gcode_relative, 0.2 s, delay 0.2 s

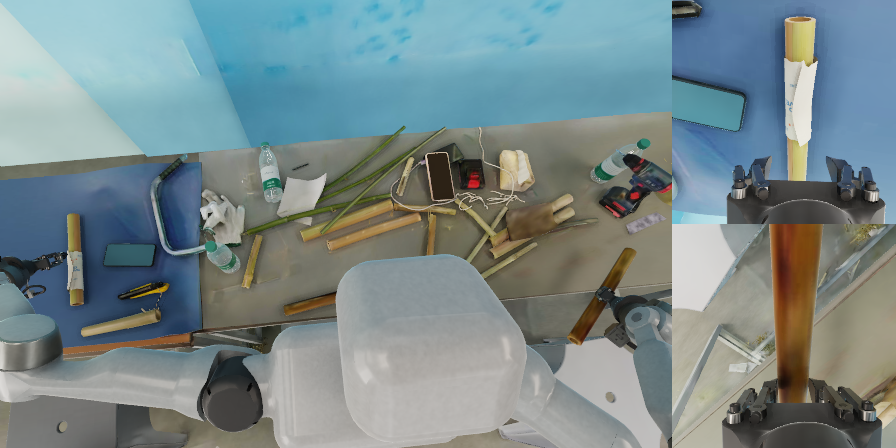R 134 -726 111, 34 -36 -87, 73 69 0, 36. L 390 849 117, 49 9 -87, -18 98 0, 64. Camera 26 40 1198, 34 -2 -94, -9 -100 -1

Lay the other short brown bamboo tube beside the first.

T1 G91 G1 X-2.8 Y2.9 Z1.3 A0.0 B0.0 C0.0 S0.0
T2 G91 G1 X0.0 Y0.0 Z0.0 A0.0 B0.0 C0.0 S64.2
